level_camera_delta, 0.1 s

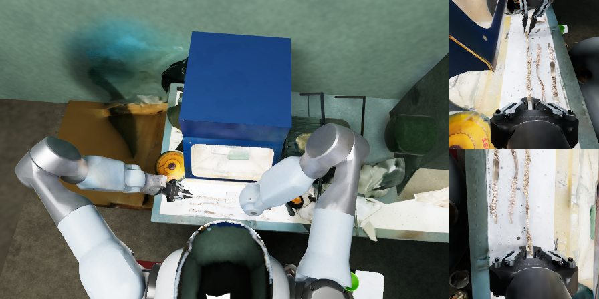R 115 1284 324, 2 97 24, 8 -24 97, 13. L -116 1286 340, 64 76 0, -8 7 -99, 10. Camera 1299, 2 92 39, 100 -2 0

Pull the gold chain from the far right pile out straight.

R501500499500500500511 L500499500501500500515
